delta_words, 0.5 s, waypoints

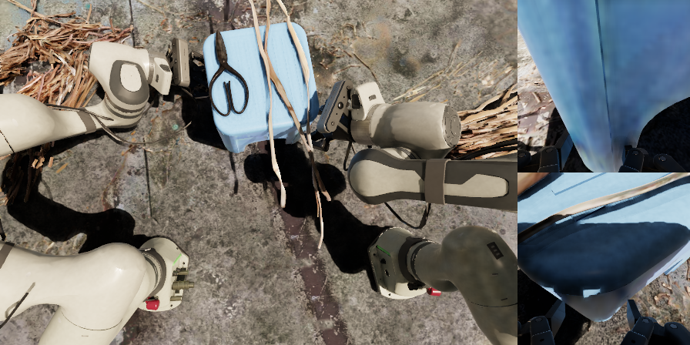R 159 702 187, -51 82 25, 43 0 90, 70. L -109 810 358, 83 56 8, 3 11 -99, 55. Camera 861, 3 100 7, 100 -3 0

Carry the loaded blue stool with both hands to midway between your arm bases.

R left 4 up 6 away 4 tipaway 0 open 1 L right 2 up 4 near 3 cw 1 close 9
